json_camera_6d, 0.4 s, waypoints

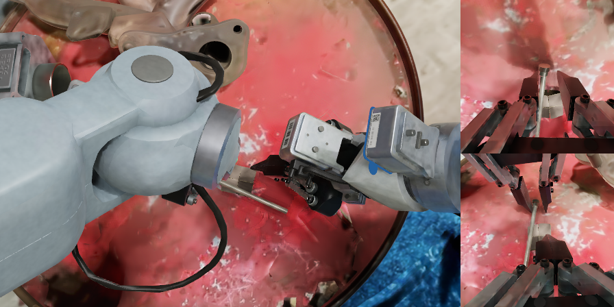R 30 16 678, -66 2 75, 25 -94 25, 0. L -32 19 709, 8 14 99, 33 -94 10, 20. Camera 701, -15 -29 -94
{"right": {"position": [0.030, 0.016, 0.678], "rotation": [-0.708, -0.350, -0.613, 0.249, -0.937, 0.246], "gripper": 0.000}, "left": {"position": [-0.032, 0.019, 0.709], "rotation": [-0.941, -0.315, 0.122, 0.328, -0.939, 0.105], "gripper": 0.020}}

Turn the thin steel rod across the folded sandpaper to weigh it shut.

{"right": {"position": [0.025, 0.019, 0.692], "rotation": [-0.709, -0.349, -0.613, 0.248, -0.937, 0.247], "gripper": 0.000}, "left": {"position": [-0.032, 0.019, 0.709], "rotation": [-0.942, -0.314, 0.123, 0.327, -0.939, 0.106], "gripper": 0.021}}
